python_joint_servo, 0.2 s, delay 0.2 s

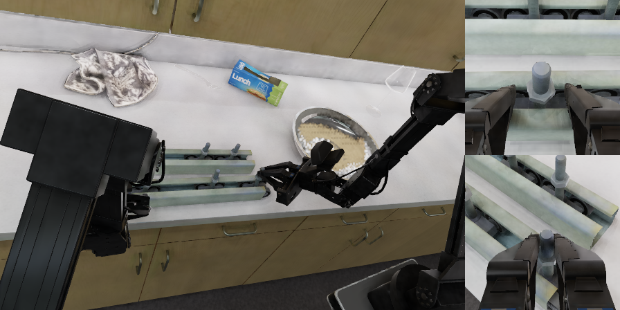R joints -13 43 47 -47 -62 0, 392 -254 92, 75 46 -48, 53 -85 0, 11. L joints -31 50 32 -24 -51 5, 441 107 50, 84 -13 -53, -16 -99 0, 40. Camera 29 193 710, 51 -46 -73, -37 -88 30
right.servo_j([-0.235, 0.754, 0.827, -0.816, -1.078, 0.001])
right.gripper.move(0.011)
left.servo_j([-0.534, 0.865, 0.560, -0.419, -0.896, 0.080])
left.gripper.move(0.040)

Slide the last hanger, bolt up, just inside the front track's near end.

right.servo_j([-0.161, 0.754, 0.877, -0.698, -1.118, -0.035])
right.gripper.move(0.000)
left.servo_j([-0.538, 0.893, 0.563, -0.421, -0.881, 0.072])
